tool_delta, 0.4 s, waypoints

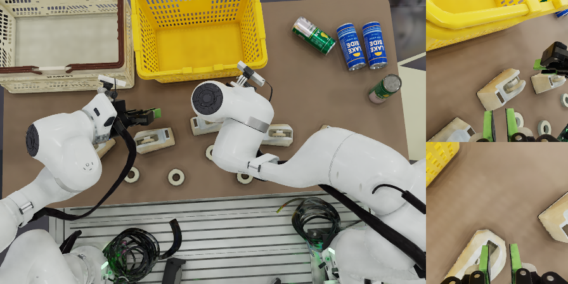R 46 1316 312, 18 97 16, 78 -5 -62, 23. L -165 1243 287, 67 67 33, 74 -63 -22, 13. Camera 1420, -1 99 17, 100 1 0

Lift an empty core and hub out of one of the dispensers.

R464475491495476567500 L475548498456493475501
